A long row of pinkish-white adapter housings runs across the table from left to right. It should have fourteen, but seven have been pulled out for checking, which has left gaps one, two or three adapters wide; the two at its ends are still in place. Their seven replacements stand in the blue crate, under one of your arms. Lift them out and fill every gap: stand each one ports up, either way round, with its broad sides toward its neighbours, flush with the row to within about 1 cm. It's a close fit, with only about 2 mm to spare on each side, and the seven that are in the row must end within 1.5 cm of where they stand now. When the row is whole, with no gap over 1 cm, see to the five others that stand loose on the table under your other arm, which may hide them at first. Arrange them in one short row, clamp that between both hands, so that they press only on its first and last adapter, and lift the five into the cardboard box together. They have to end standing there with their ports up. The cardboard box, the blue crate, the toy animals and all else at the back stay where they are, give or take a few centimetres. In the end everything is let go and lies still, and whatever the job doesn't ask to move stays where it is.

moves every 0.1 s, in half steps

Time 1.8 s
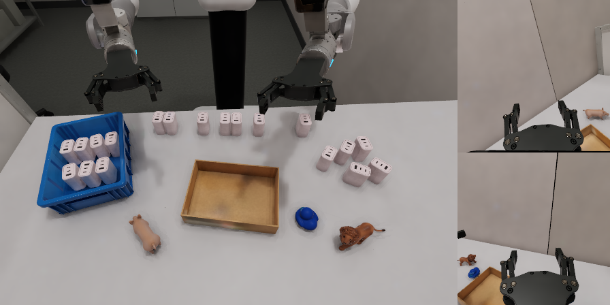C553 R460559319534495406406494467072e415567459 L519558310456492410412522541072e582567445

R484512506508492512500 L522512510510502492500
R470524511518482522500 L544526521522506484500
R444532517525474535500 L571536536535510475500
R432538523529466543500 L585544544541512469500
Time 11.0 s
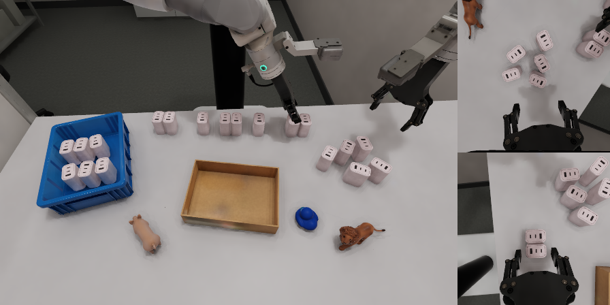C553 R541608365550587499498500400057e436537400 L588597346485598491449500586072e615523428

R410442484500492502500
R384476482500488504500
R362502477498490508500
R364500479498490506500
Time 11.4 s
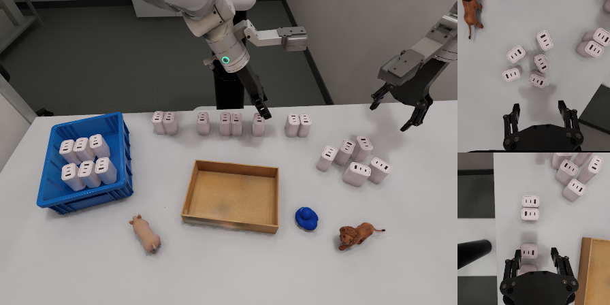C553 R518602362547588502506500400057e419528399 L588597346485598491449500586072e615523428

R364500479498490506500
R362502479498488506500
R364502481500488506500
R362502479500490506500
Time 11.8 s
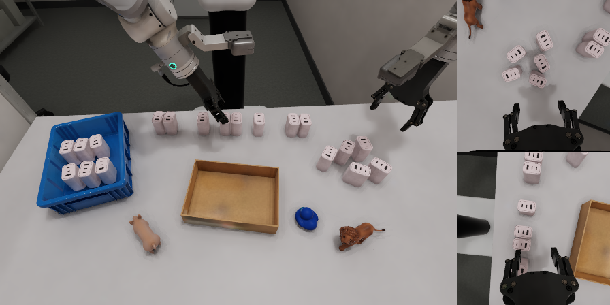C553 R491603359544589506515499401057e403521404 L588597346485598491449500586072e615523428

R364502477498492506500
R362502477498492508500
R362502479500490506500
R362502477500490506500e463486529
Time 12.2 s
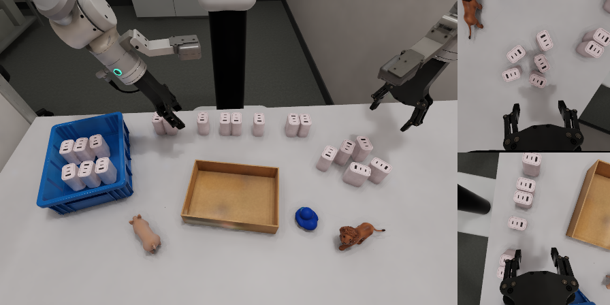C553 R465603355540591509524499403057e394516410 L588597346485598491449500586072e615523428

R362504477498492506500
R366502479498492506500
R364502481500492506500
R364500479500490506500
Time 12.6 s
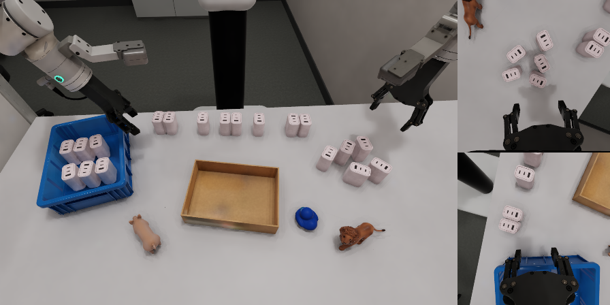C553 R438603351536592512532499405057e389514413 L588597346485598491449500586072e615523428

R362504479498492506500
R366506479498492506500
R406530488500496506500e514498484
R450552491e525508477
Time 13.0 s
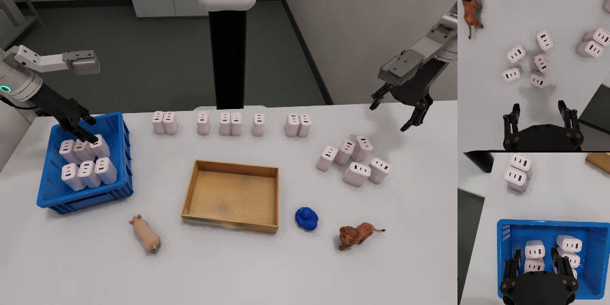C553 R416607347532594512537499407057e390514413 L588597346485598491449500586072e615523428

R484536500
R492514502
R500502502
hold
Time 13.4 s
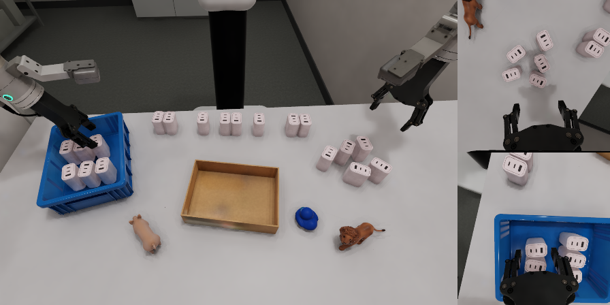C553 R414610347532594512537500407057e392515411 L588597346485598491449500586072e615523428

R504502502
hold
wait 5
R500518498500498500500
R500536498
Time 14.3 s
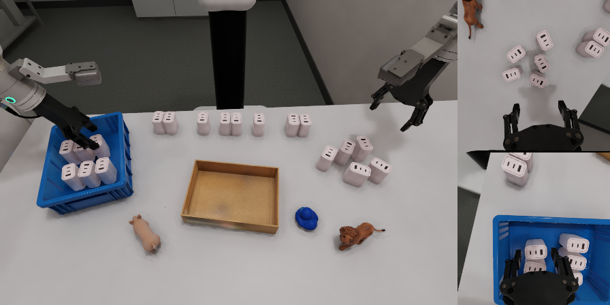C553 R415612347532594512538499407057e393516410 L588597346485598491449500586072e615523428

R498542500
R496538502
R496522500500500502475
R496510502500500502475
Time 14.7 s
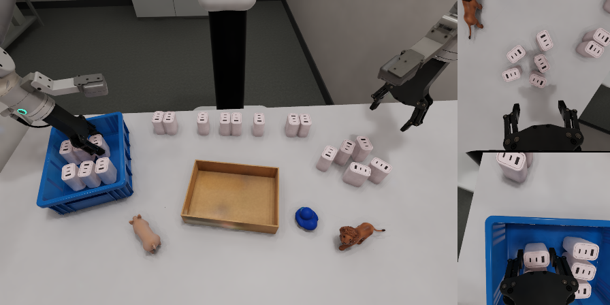C553 R415618347532594512537499407046e396519409 L588597346485598491449500586072e615523428

R496502500500500502483
R496500500502498500489e506494494
R496500500500498500489
R494502500500500502489
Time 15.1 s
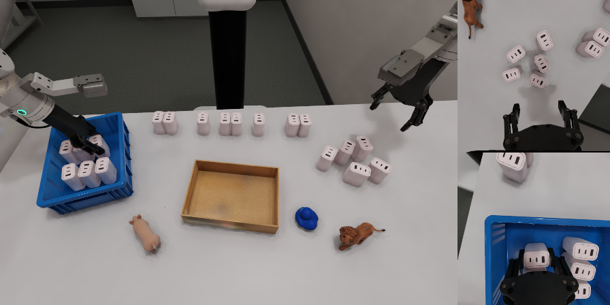C553 R415618347532594513538499407043e396518408 L588597346485598491449500586072e615523428

R498470500
R498440500
R500402494
R504386494
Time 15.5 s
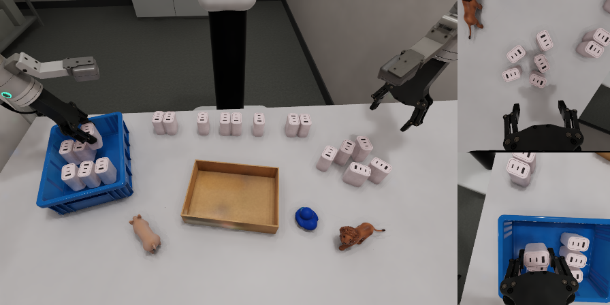C553 R414606348531594514538501407043e391512411 L588597346485598491449500586072e615523428

R544404499498504498490
R582430506498508498490
R620466517498508496490e494462504
R632490519498510496490e504472492
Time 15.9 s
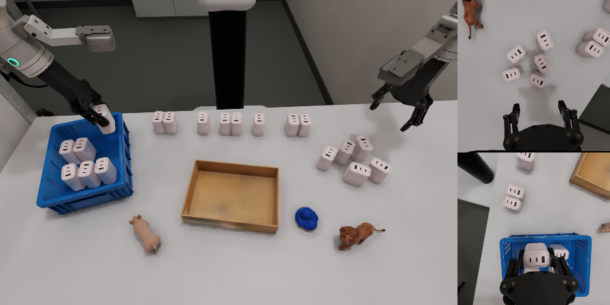C553 R431594349532594509530499405043e388505413 L588597346485598491449500586072e615523428

R631504529502510500490
R635504527502510498490
R637504527502510498490
R639504529502510498490
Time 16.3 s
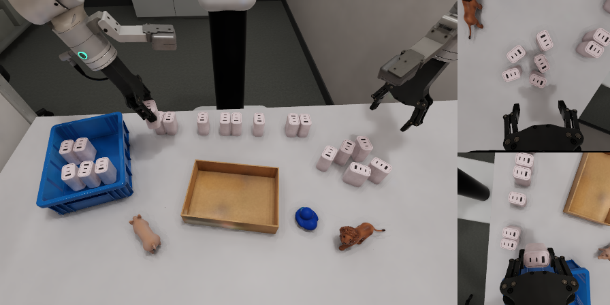C553 R458595353532594506520499402043e392505409 L588597346485598491449500586072e615523428

R639506531502510496490
R637506529502510496490
R637508529502512498490
R637508531502512498490
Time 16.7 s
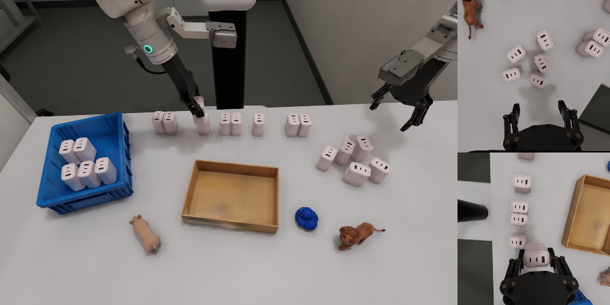C553 R484596357534594502510498401043e402509402 L588597346485598491449500586072e615523428

R637508533504510498490
R637508531504510498490
R635508527502512498490e589554472
R635510529502512498490e596556480
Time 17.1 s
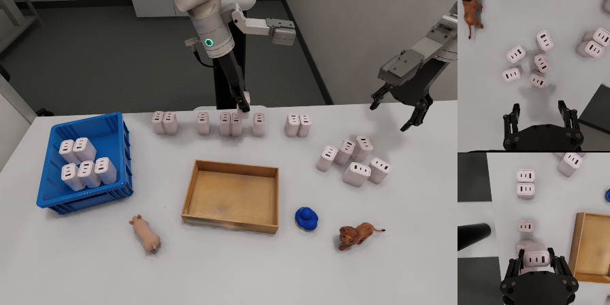C553 R511597361534594499501498400043e418517396 L588597346485598491449500586072e615523428

R625520529504510498490
R615528528504508500490
R582534520
R558534519
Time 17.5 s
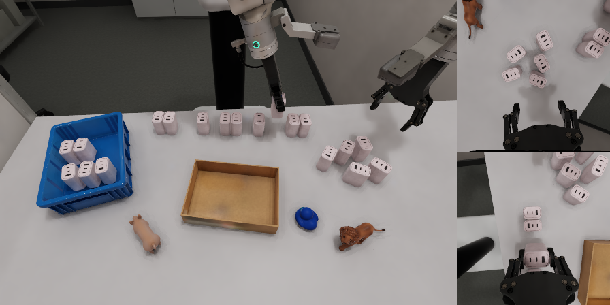C553 R531602365534594498496499400043e435525394 L588597346485598491449500586072e615523428

R524524507
R508512506
R498506502
R498506502
R500506502
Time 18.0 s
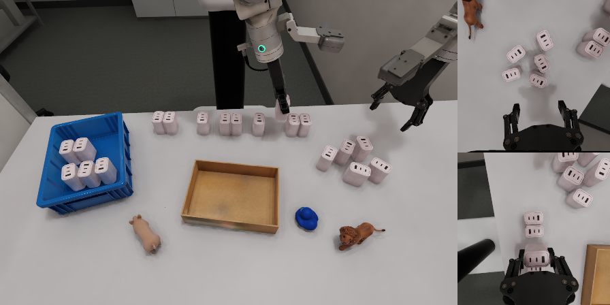C553 R533603366534594498496499400043e437527394 L588597346485598491449500586072e615523428

R500506502
hold
hold
hold
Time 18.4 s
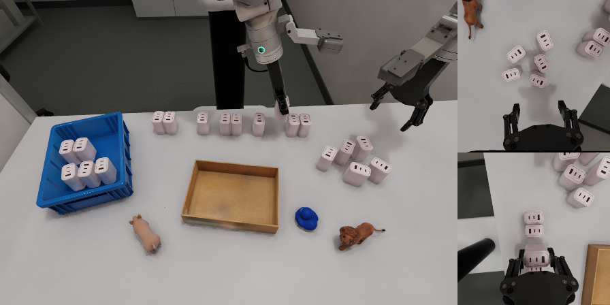C553 R533604366534594498496500400043e438527394 L588597346485598491449500586072e615523428

hold
R502524500
R504548500
R502562504
R504560502
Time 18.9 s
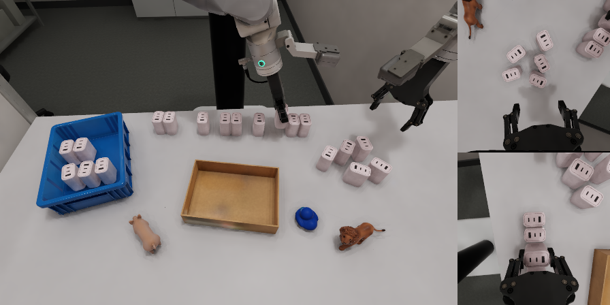C553 R534612366535594499496500400043e440530396 L588597346485598491449500586072e615523428

R506552502
R506546502
R502528500
R498512500
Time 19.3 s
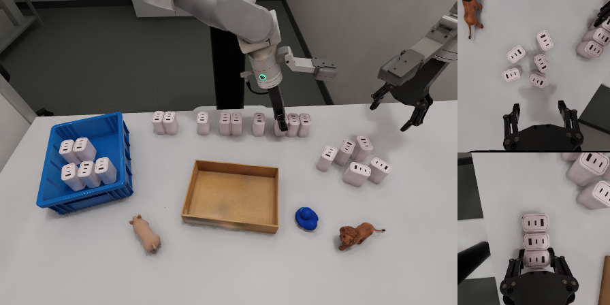C553 R535619366534594499496500400043e443533397 L588597346485598491449500586072e615523428

hold
hold
hold
R500502500500500500515
R500500500500500500515
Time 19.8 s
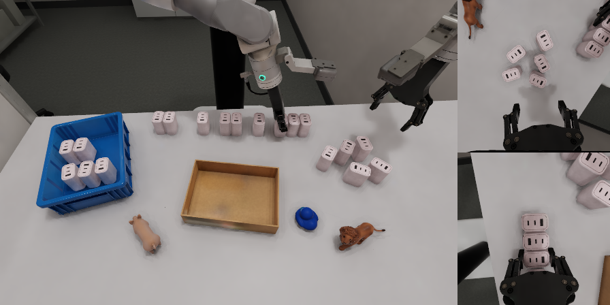C553 R535620366534594499496500400050e443533397 L588597346485598491449500586072e615523428

R500500500500500500512
hold
hold
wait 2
R500470502
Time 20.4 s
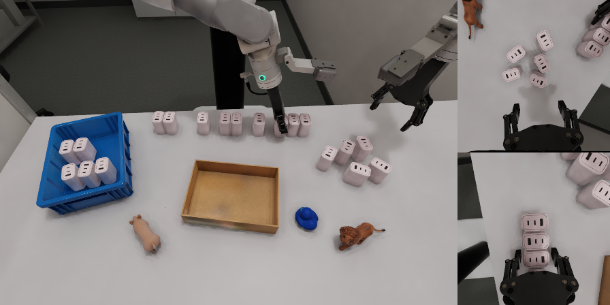C553 R535619366534594499496500400057e442532397 L588597346485598491449500586072e615523428

R500438500
R478414492
R454408489500498498500
R410442480
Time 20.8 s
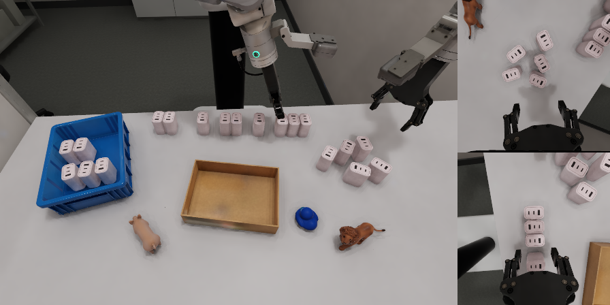C553 R529604365534594499497500400057e433526395 L588597346485598491449500586072e615523428

R382476476498496498500
R360500475
R362500475498496502500
R364500475e409460528
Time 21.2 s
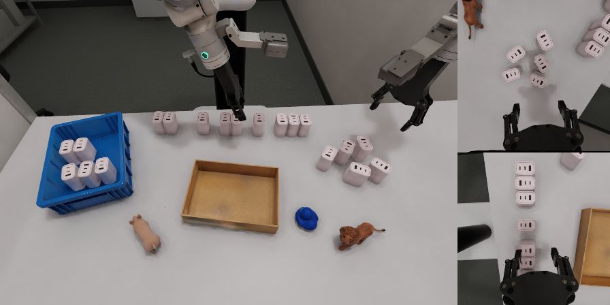C553 R503603361535594500500500400057e413519398 L588597346485598491449500586072e615523428

R364500475500496502500
R362500475
R365500473500498502500
R364500475500498500500
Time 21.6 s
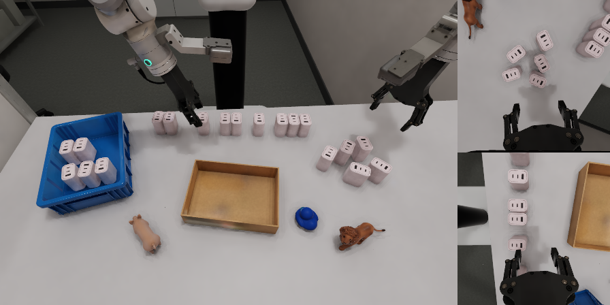C553 R477603357535594502504500400057e398512405 L588597346485598491449500586072e615523428

R362500475498498500500
R359500473498498502500
R362500475
R363500473500498502500e467500535
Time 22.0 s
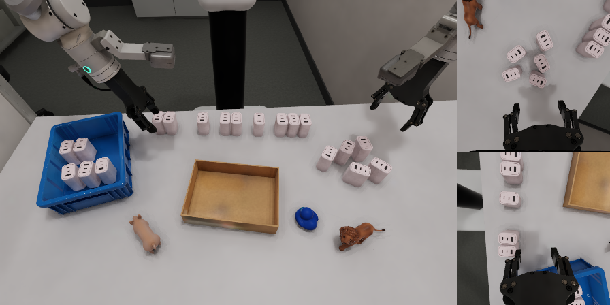C553 R450603352535594503508500400057e389509413 L588597346485598491449500586072e615523428

R363502473e475504529
R365502473500500500500
R362502475
R362504475500500500500
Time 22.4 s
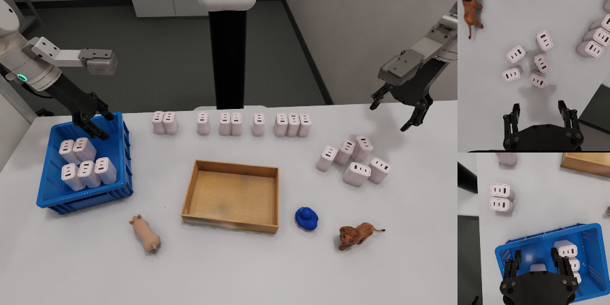C553 R423603347535594504511500401057e386510416 L588597346485598491449500586072e615523428

R364506477500498500500
R408530484
R450554491
R486540500
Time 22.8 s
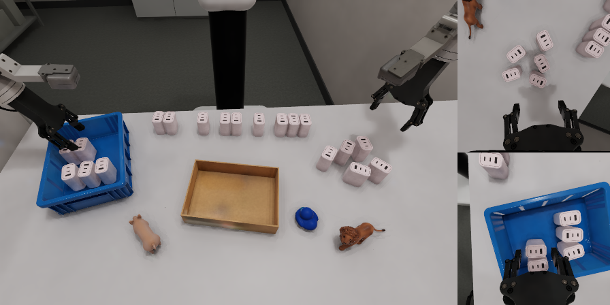C553 R406609345534594504512500401057e389513414 L588597346485598491449500586072e615523428

R494514502
hold
R502498496
R502498496
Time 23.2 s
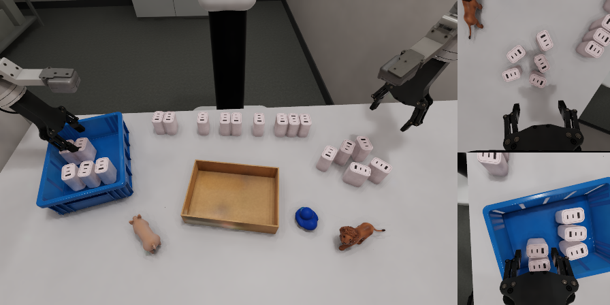C553 R406610345534594504512500401057e390514413 L588597346485598491449500586072e615523428

hold
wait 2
R502518498
R502536496
R502544500
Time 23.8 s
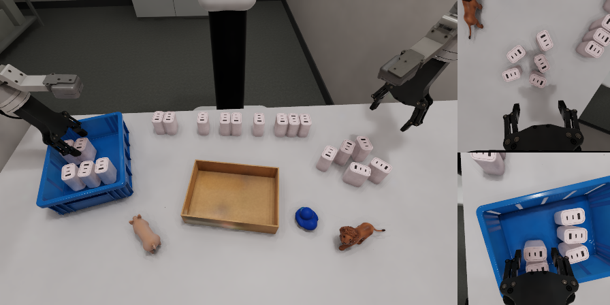C553 R406614344535594503512499401057e391516412 L588597346485598491449500586072e615523428

R498540502
R498524504502500502475
R498510504500500502475
R498502502500500500483
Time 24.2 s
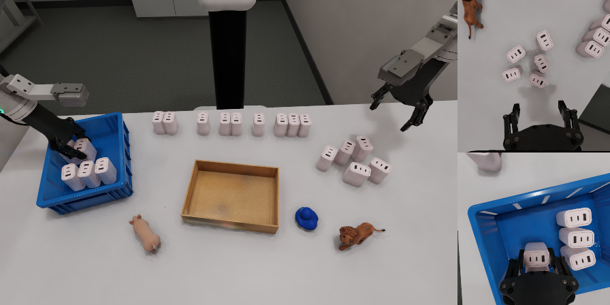C553 R407618344535594503512499401043e394519411 L588597346485598491449500586072e615523428

R496500504502500500489
R496502502502500502489
R502502502500500500489
R500472502
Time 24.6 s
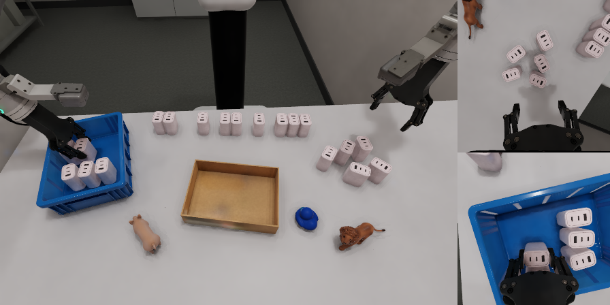C553 R407618344535594504512500401043e393518411 L588597346485598491449500586072e615523428

R496444502
R496410496
R500394496
R530404501
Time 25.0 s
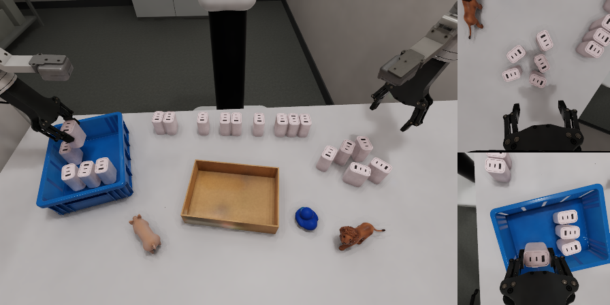C553 R407601345534594504511501401043e387510415 L588597346485598491449500586072e615523428

R562422509e473446525
R598460524498500500490e482460520
R613488528498504500490
R625502539
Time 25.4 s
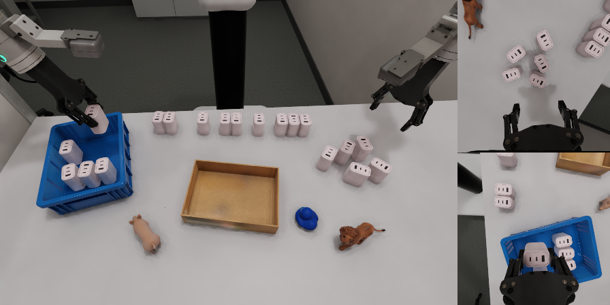C553 R426595349534594502508499400043e383504419 L588597346485598491449500586072e615523428

R625502537502502500490
R625502535
R631502535500500498490
R629504535500502498490
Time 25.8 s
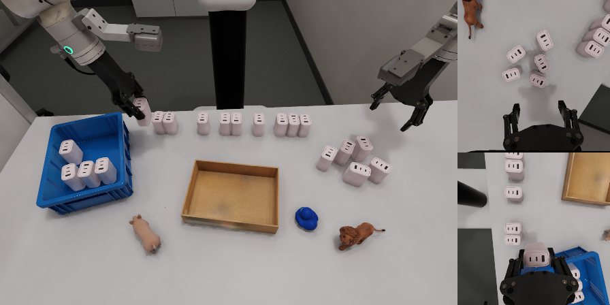C553 R451595355534594501504500400043e386504415 L588597346485598491449500586072e615523428

R627504537500502498490
R627504537500502498490
R627504539
R629504539502502500490e551542459
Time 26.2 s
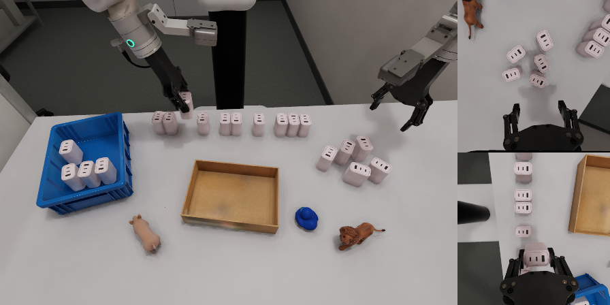C553 R476596362534594500501499400043e394508408 L588597346485598491449500586072e615523428

R629504537e559550461
R633506539500502496490
R631506539500504496490
R629504541
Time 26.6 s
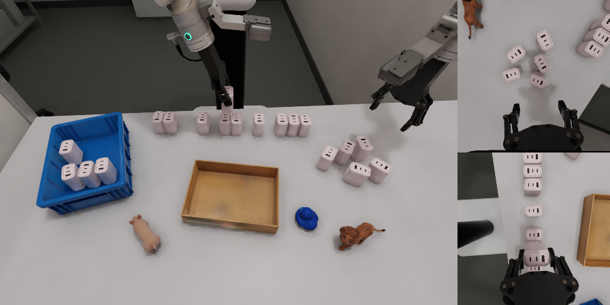C553 R501598368534594498498499400043e407518401 L588597346485598491449500586072e615523428

R629504539502502498490
R615514532
R603524530502502500490e586534484
R572530522e564520489
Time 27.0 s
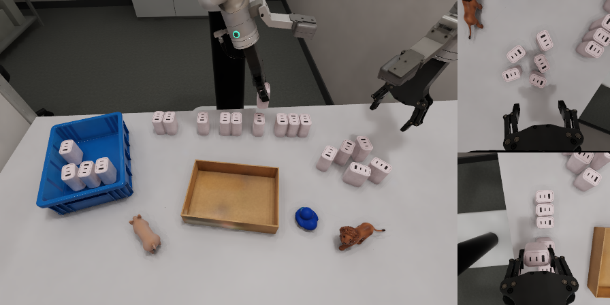C553 R523601374534594498496499400043e424526397 L588597346485598491449500586072e615523428

R548530515
R520520506
R508508504
hold
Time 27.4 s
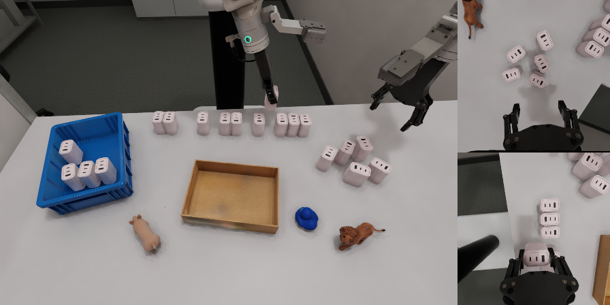C553 R527604375534594498496499400043e429528396 L588597346485598491449500586072e615523428

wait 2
R502518500
R502534500
R500544496
R498544492
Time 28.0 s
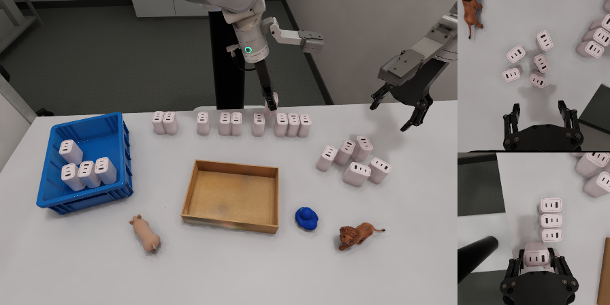C553 R528610375534594498496500400043e430530397 L588597346485598491449500586072e615523428

R496534482e512490492
R497528474e514482488
R497522462
R497524468
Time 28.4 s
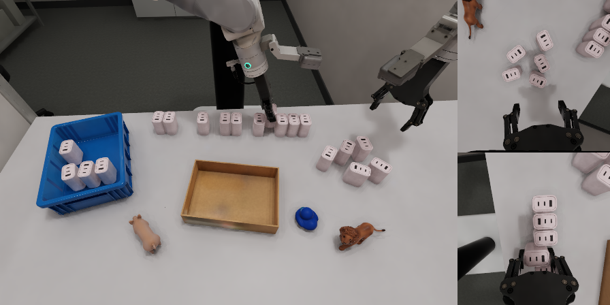C553 R528616370534594499496500400043e433528396 L588597346485598491449500586072e615523428

R497526472
R497526474
R498516486
R498506496
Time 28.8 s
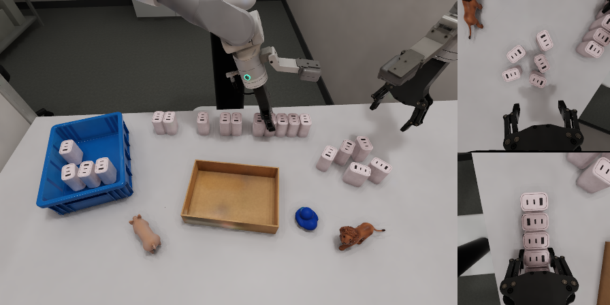C553 R527620366534594498496500400043e435529395 L588597346485598491449500586072e615523428

hold
hold
R500500500500498500515
R500500500500498500515
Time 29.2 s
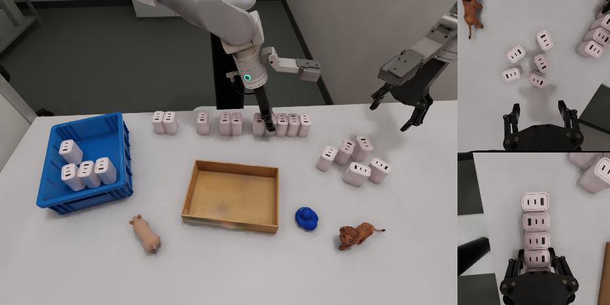C553 R527620366534594499496500400050e435529395 L588597346485598491449500586072e615523428

R500500498500500500512
hold
hold
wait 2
R500468500
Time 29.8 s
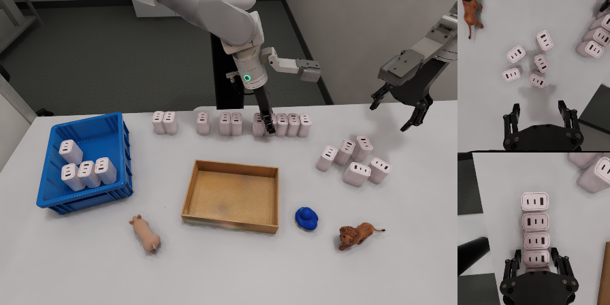C553 R527619366534594499496500400057e434528395 L588597346485598491449500586072e615523428

R500438500
R478414494
R452410489500498498500
R408442480498496498500
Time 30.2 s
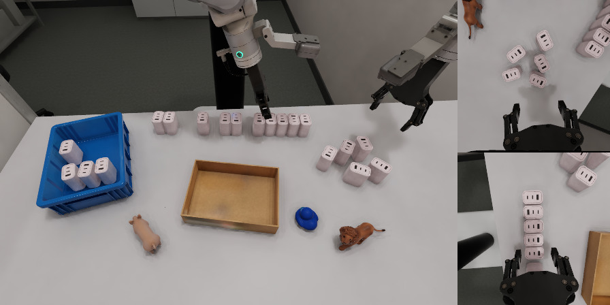C553 R521604365535594499498500400057e426520394 L588597346485598491449500586072e615523428

R382478476498494500500
R360502475498494502500
R362500475496494500500
R362500475498494502500
